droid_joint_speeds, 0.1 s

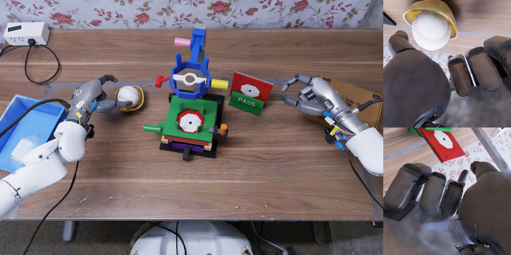R joints 7 -76 -108 -87 40 37 -22, 597 -262 184, 29 85 -44, -93 36 7, 8, tips -42 -152 230, -40 -167 230, -19 -143 134, -1 -140 129, 18 -149 122. L joints 17 54 70 -86 -14 15 24, 681 211 72, 34 -52 -78, 85 53 1, 86, tips -72 117 227, -73 218 227, -29 149 127, -8 150 123, 8 157 114. Camera 149 -4 863, 46 -1 -89, -4 -100 -1

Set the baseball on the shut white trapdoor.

[0.00, 0.00, 0.00, 0.00, 0.00, 0.00, 0.00, 0.91, 0.000, 0.000, 0.000, 0.000, 0.000, 0.000, 0.000, 0.000, 0.000, 0.000, 0.000, 0.000, 0.000, 0.000, 0.000, 0.00, -0.06, 0.02, 0.06, 0.01, -0.01, 0.01, 0.08, 0.000, 0.000, 0.000, 0.000, 0.000, 0.000, 0.000, 0.000, 0.000, 0.000, 0.000, 0.000, 0.000, 0.000, 0.000]
